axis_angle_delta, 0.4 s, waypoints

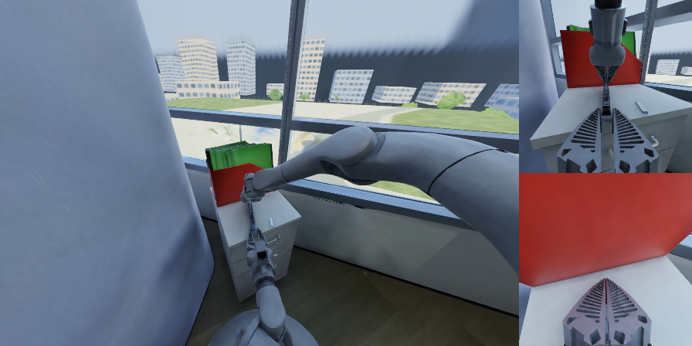R 694 79 40, 62 11 -78, 18 -98 0, 0. L 497 45 13, 96 18 -20, 18 -98 0, 26. Base. Camera 51 25 637, 84 0 -54, 0 -100 1

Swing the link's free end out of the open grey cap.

right position: -2.0 -0.3 2.4; rotation: -0.36 0.83 0.42 0.4
left position: 0.0 0.0 0.0; gripper: 1.5
base: 0.0 0.0 0.0
